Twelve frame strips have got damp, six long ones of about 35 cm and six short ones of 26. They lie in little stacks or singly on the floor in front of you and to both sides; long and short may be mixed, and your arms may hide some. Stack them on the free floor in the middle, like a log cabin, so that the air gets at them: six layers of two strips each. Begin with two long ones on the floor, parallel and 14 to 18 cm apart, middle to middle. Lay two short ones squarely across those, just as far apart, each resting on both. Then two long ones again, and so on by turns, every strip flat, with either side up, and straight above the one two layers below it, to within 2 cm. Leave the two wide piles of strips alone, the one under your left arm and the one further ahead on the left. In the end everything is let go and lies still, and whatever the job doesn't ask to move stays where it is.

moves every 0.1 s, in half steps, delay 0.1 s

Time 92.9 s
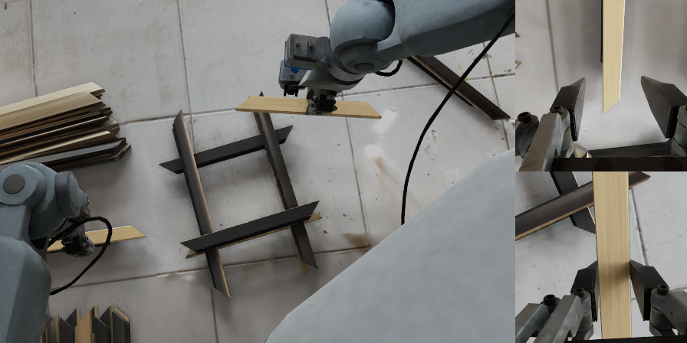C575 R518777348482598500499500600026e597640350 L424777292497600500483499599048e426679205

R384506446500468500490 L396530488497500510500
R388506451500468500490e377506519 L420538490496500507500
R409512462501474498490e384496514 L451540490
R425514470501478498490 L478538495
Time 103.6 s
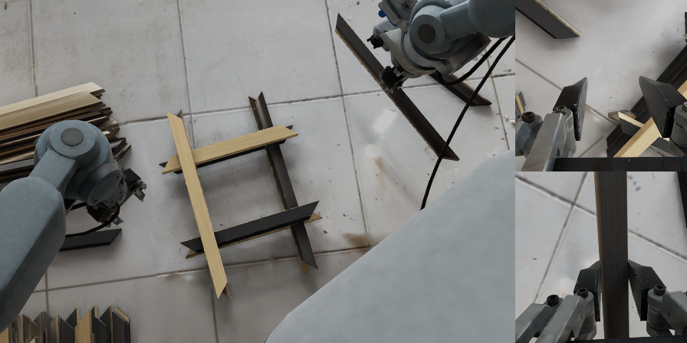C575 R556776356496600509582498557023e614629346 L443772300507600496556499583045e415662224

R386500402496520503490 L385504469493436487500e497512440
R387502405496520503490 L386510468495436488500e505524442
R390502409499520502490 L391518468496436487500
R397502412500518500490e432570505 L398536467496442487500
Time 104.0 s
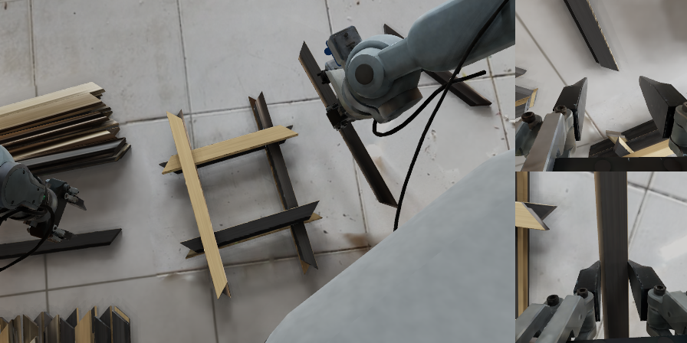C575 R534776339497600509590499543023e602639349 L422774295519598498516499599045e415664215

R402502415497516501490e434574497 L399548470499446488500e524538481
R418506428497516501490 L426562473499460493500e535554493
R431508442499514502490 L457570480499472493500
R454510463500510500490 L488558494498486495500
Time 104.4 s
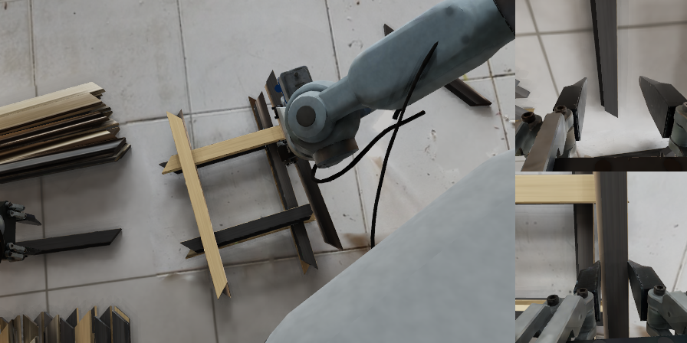C575 R517776325497600509595500533023e589650350 L407784291524597504488499599045e418670212

R469512473500506500490 L491546491498494499500
R487508491 L496526495e523528508
R498504495 L499512493e520524501
R502502501e505508494 L504504500
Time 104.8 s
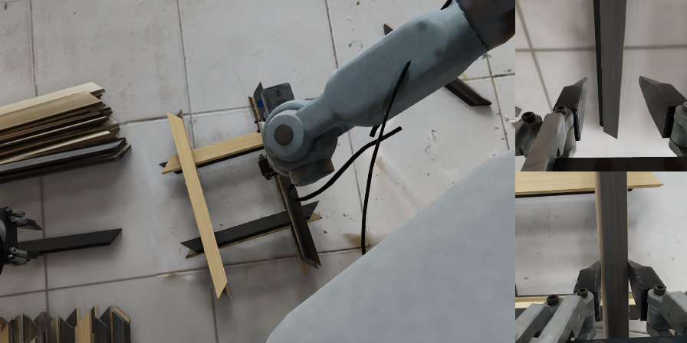C575 R512777321497600509595500531023e584654349 L406789290525597504485500599045e422674215

hold
R503504499 L502504496
R503504499 L502502496
hold
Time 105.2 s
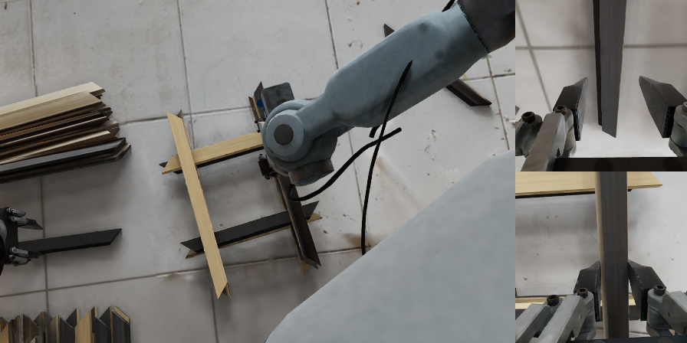C575 R513778321497600509595500530023e585655348 L406790290525597504485500599045e422675215

hold
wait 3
R499512502 L503518499
R499526502 L504534497
R501532503 L505544494
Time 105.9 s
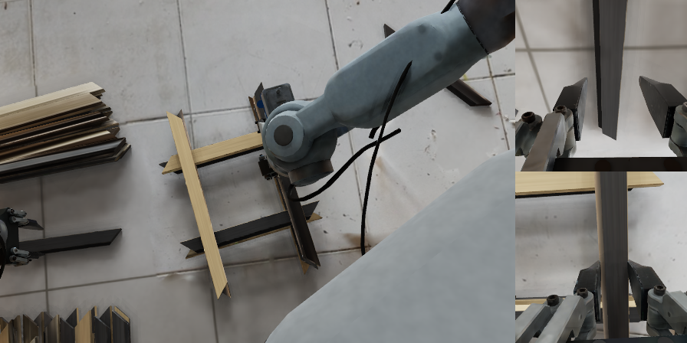C575 R512780322497600509595500530023e584656348 L406793290525597505485499599045e424676216

R504534502 L503542490e527524521
R502524501 L499530493e525522517
R503516499 L503520499
R501508498498500499523 L497510501501498498460
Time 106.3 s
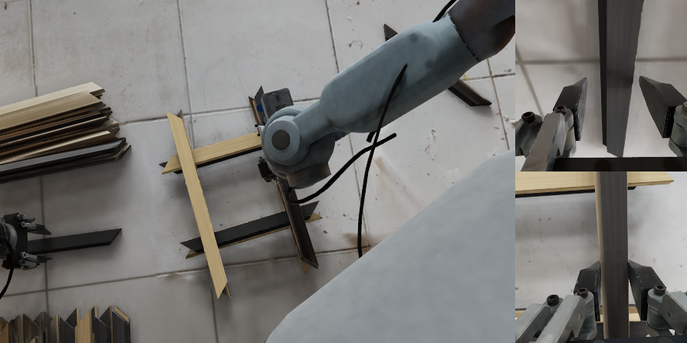C575 R512785322497600509595500530023e583658347 L407799289525597504486500599045e427679219

R504504497498500499523 L497504501500498500460
R501502498500500500521 L498498504500500500466
R501500498500498500507 L497496505500500500474
L497498505500500500474
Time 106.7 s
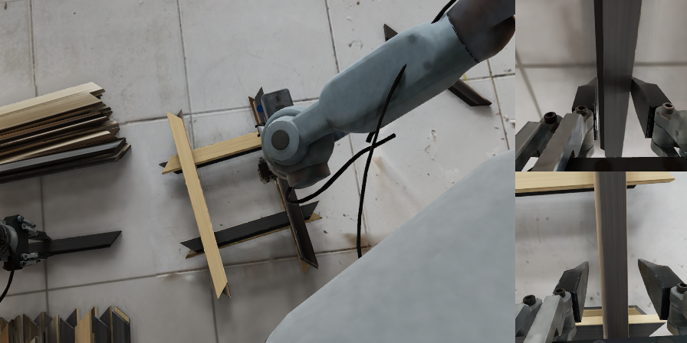C575 R513785322497600509595500530045e583659347 L407800288525597504485500599026e428679220

L498498504500500500474
hold
hold
R498492499 L499484502
R499484502 L500468500
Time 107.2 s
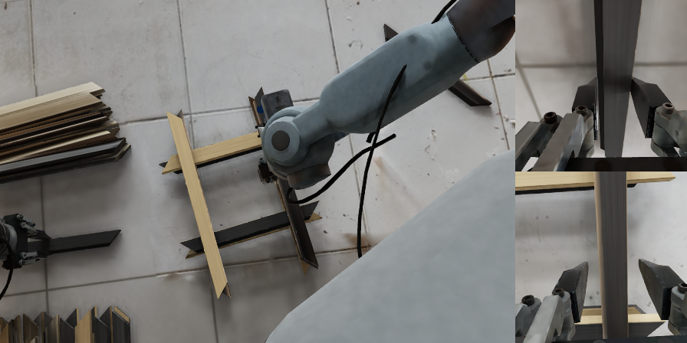C575 R512785321497600508595500530045e583658347 L407799289526597503485500599026e427679219

R501470503 L499446502
R502462501 L502432501
R498460499e520492501 L502430505
R498462499e519494499 L503436506e496500464
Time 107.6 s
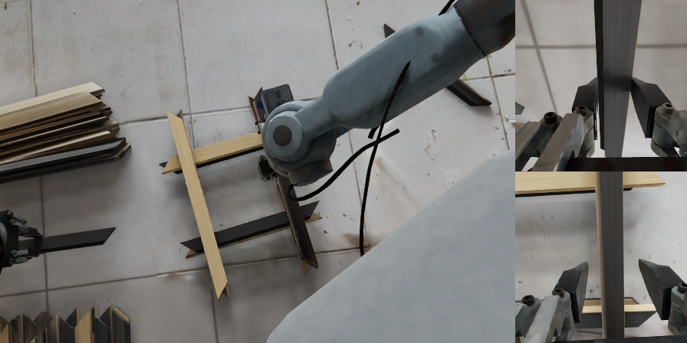C575 R513778322498600509595500531045e585656348 L406786289525597503485501599026e424677213

R499478497 L505464503e505506478
R499494497 L505488503
L502500496
L498502495
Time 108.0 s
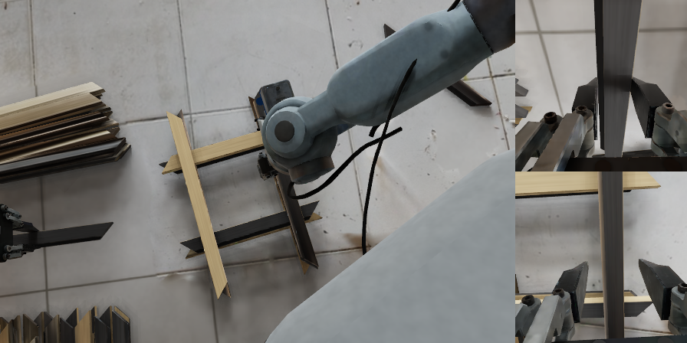C575 R512776321497600508595500531045e587655348 L407782289525597504486500599026e424677210

L499502497
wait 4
R517492511500498500500 L509484500
R531484523502494501500 L518466500
R558484548502488501500 L556458509502498501490
R578488559502482501500 L590462513503496499490
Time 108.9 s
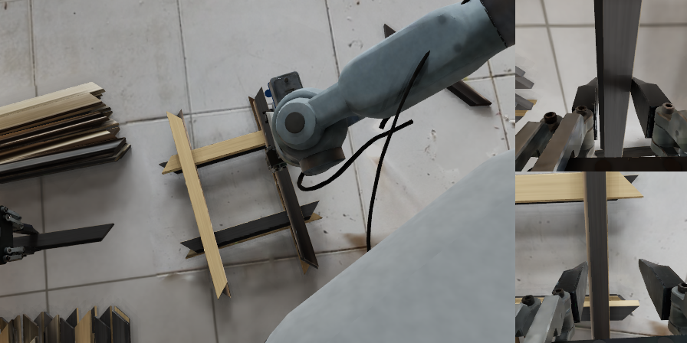C575 R518774326496600508594500535045e594650348 L410777289524597503482501598026e424677206

R598492576504480500500 L623474515504498497490
R598494571504478502500e599450475 L626480514
R602498573502480501500e596454467 L630488514502498501490
R603500572502482501500 L633492513500498500490
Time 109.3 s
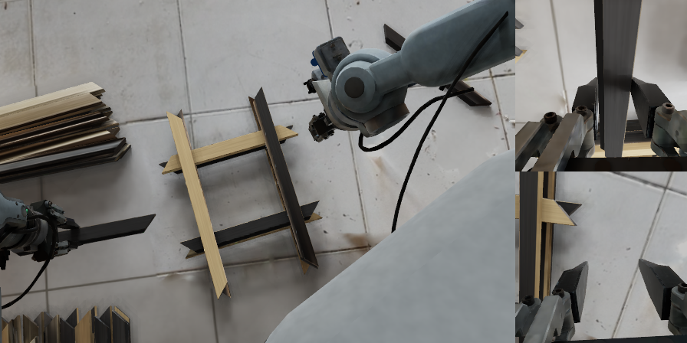C575 R538773342494599510587500550045e611640345 L432773291524597505478500598026e428680200

R603500579504480502500 L638496513502498496490
R605502580502480501500 L631496512
R609502581503482499500 L632498510501498498490
R606502582504482500500 L633496513501496498490
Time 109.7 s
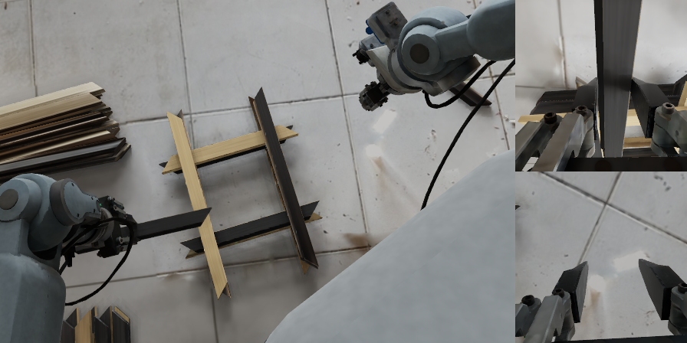C575 R558773357490599511578501563045e624631339 L457773293524597506475500597026e434686200

R607510581504480500500 L634498511
R609518581503480499500 L631498512503498499490
R601532575502484501500 L623498510501496498490e530522520
R594544571503486499500e499518497 L613500507e529520522
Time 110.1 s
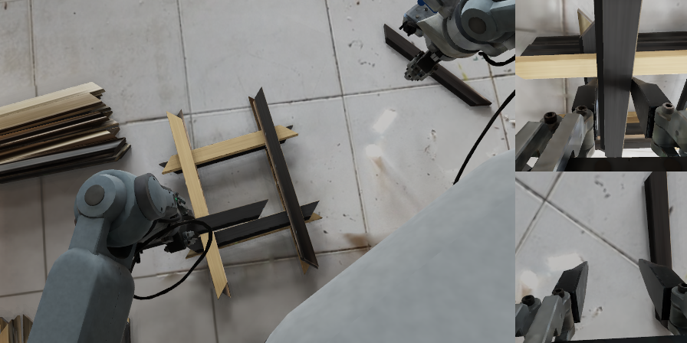C575 R577776372487599511568501573045e629628336 L482773295524597507471500596026e442691202

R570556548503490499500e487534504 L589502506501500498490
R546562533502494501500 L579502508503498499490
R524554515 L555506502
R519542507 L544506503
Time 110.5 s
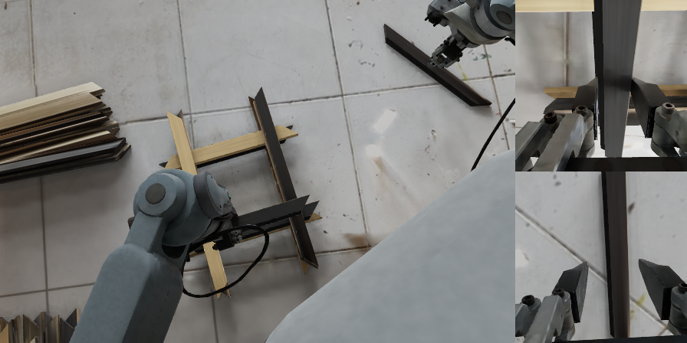C575 R586787380486598511563500577045e626633337 L497774296524597508470500595026e447694205

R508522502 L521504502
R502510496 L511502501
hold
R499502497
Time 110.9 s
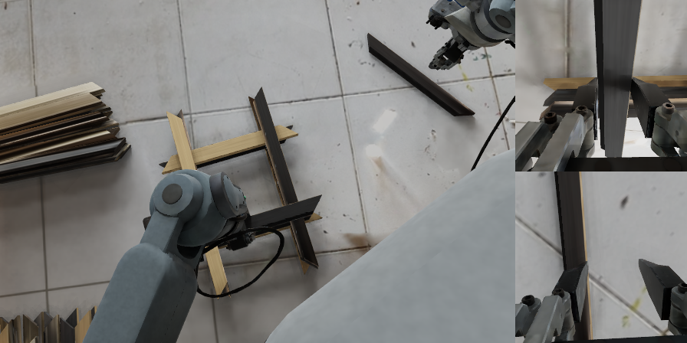C575 R587789380486598511563500577045e624635338 L499775296524597508470500595026e449695206

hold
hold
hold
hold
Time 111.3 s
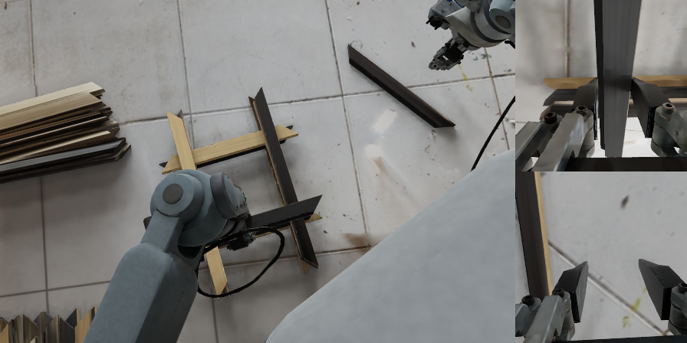C575 R587789380486598511563500577045e624635338 L499775296524597508470499595026e449695206

hold
R478488486 L500512500
R456476472 L500526500
R432480462 L502532496
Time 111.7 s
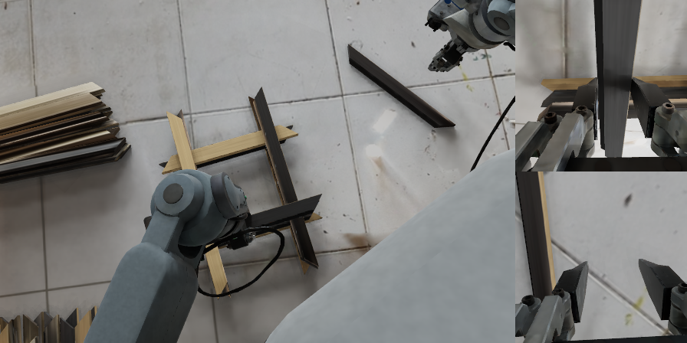C575 R585788377487599511563499577045e625635338 L499777297524597509470499595026e450696206

R426490461 L500530496
R446496470 L502520496
R450508474 L502514496
R456518477 L503510499
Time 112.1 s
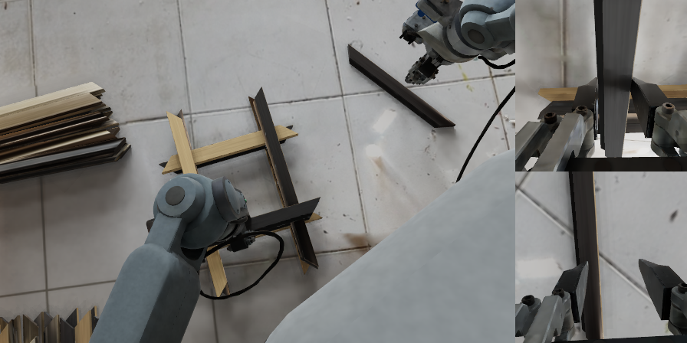C575 R574787372487598512564499577045e624635338 L499781296524597508470499595026e451696206

R457518475 L501508498
R480506487 L501504498498500499523
L501500498498500499523
L501500498500500500520
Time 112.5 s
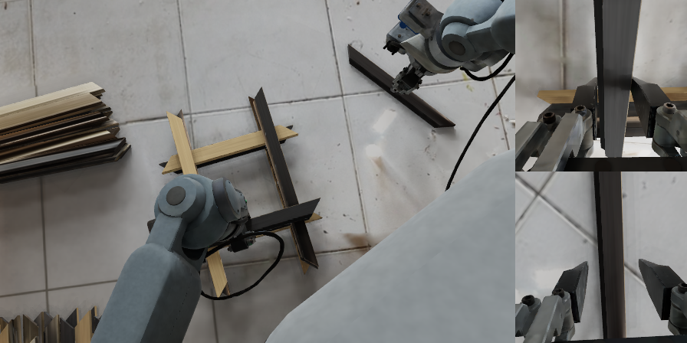C575 R569790368486598511563500578045e621638339 L499782296524597508470500595042e451697206

L499498502500500500506
L500498500
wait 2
L500492500
L500482500
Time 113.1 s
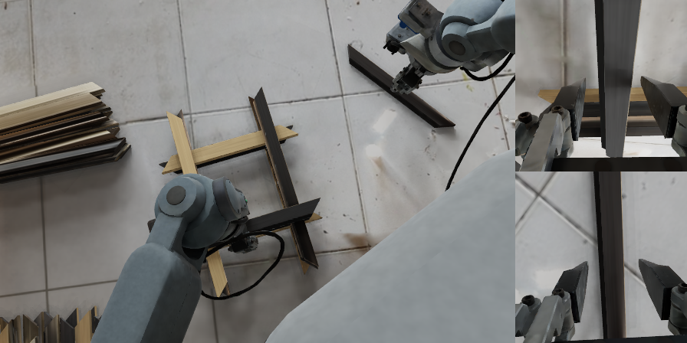C575 R569789369486598511563500578045e622638339 L500782296524597508470500595047e451696206

L497474501
L497474501e500500496
L499476502e503500495
L502482501
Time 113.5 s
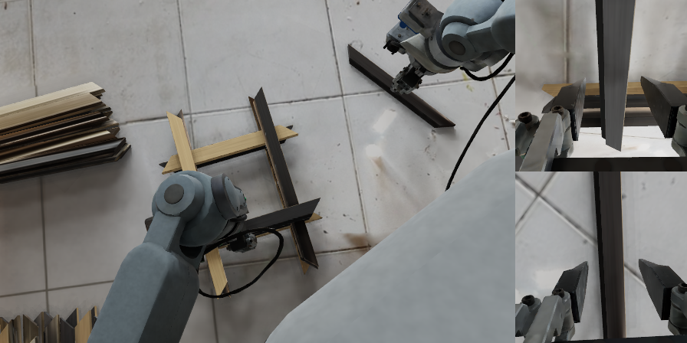C575 R569789369486598511563500577045e622638339 L499777296524597507470500595047e450696206

L504486502
L499486502
L497484501
L496484503
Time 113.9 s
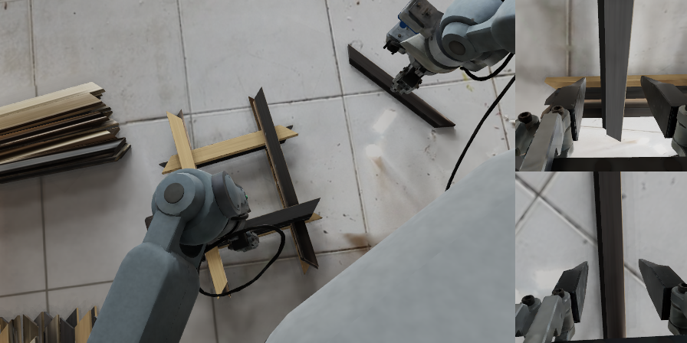C575 R569789369486598511563500577045e622638339 L500774296524597507470500595047e450696206

L496488503
L496494503
L496498500
hold
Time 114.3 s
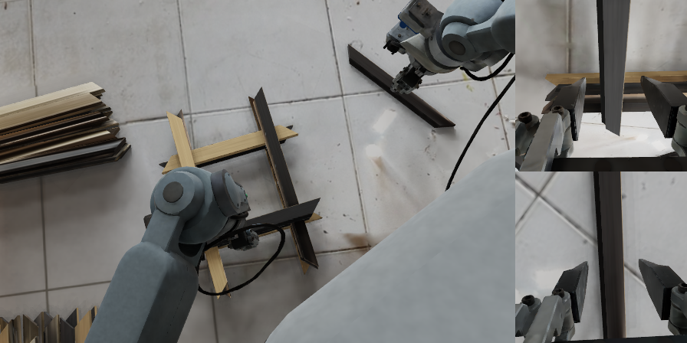C575 R569789369486598511563500577045e622638339 L500773296524597508470500595047e450696206

hold
hold
hold
R500518500
R500534500
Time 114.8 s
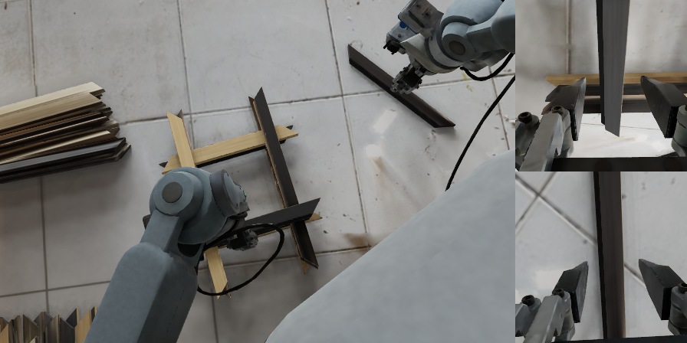C575 R569790369486598512563500577045e621639340 L499773296524597508470500595047e450696206

R501542498
R505542498
R504532500
R503522499
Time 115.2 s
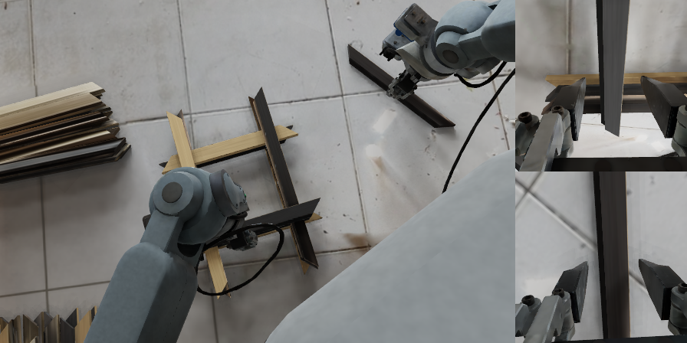C575 R568798368486598511563500577045e618643340 L499773296524597508470500595047e450696206

R502510501501500498460
R503506499498500499460
R501502498498500499466
R501502498500500500475
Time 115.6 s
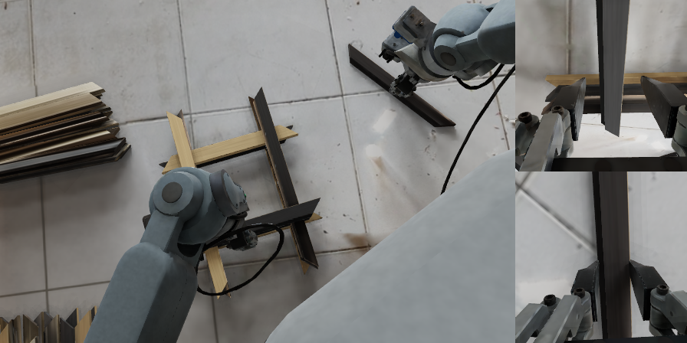C575 R568799369486598511563500577026e617644341 L499773296524597508470500595047e450696206

R501502498500500500475
R500502496500500500475
R499486497
R499472497
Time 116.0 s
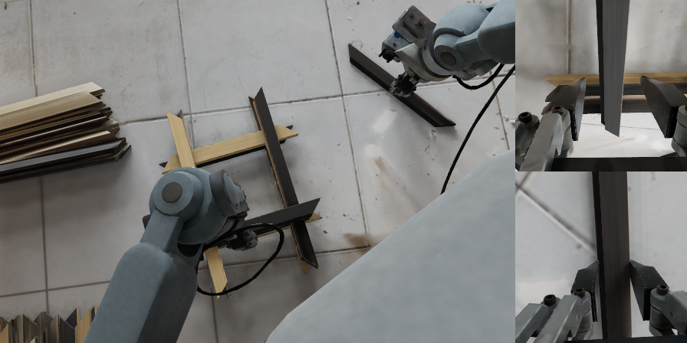C575 R569798368486598511564500577026e618643340 L499773296524597508470500595047e450696206

R499446502
R497430501
R492428503
R489434499
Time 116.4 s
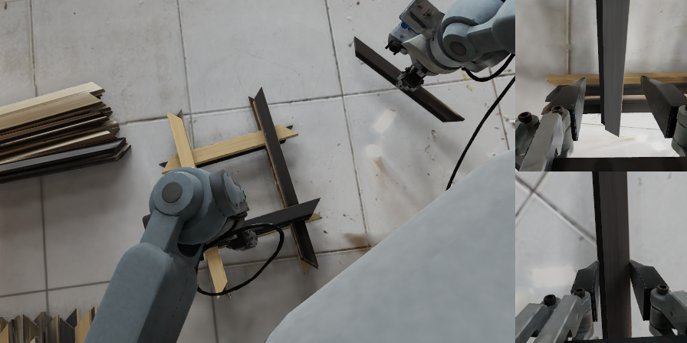C575 R570786369487599511564499577026e623636339 L499773296524597508470500595047e450696206

R489460499
R493484501
R496498500
hold
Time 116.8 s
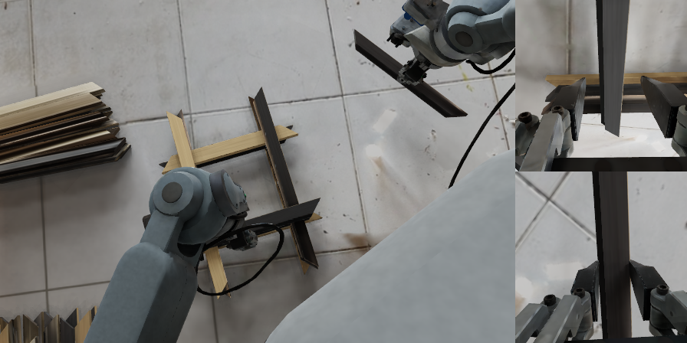C575 R569782368486598511564500577026e626632338 L499773296524597508470500595047e449695206

hold
R489482499500496500490 L494478499
R479464493500492500490 L485456499
R440456478500480500490 L444442503
R408460461499470502490 L410442500503504499500
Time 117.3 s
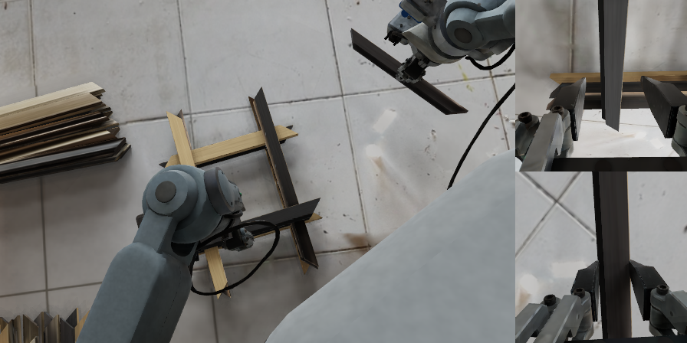C575 R565776367487599511558499581026e625632338 L495766295525597507470501596047e445693205

R377472450498462504490 L375458498502504501500
R374484448499460502490 L369474497502504501500
R372492447499458502490 L363490494501504503500e434448479
R377496447499458502490 L360498492499504502500e437446483
